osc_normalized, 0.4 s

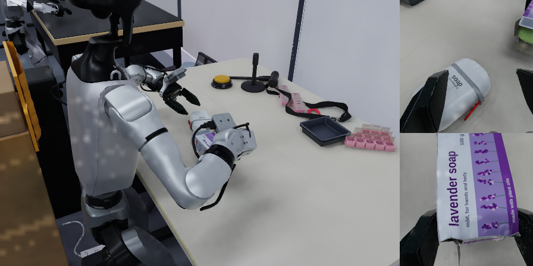R 236 -90 58, 8 74 -66, 99 -13 -2, 58. L 277 123 87, 43 -81 -40, -88 -47 3, 66. Camera -193 -736 612, 43 73 -53, 86 -50 0

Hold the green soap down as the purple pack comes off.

[0.049, -0.269, -0.002, 0.004, -0.004, 0.042, 0.55, -0.073, -0.484, 0.028, -0.047, -0.027, -0.459, -0.21]
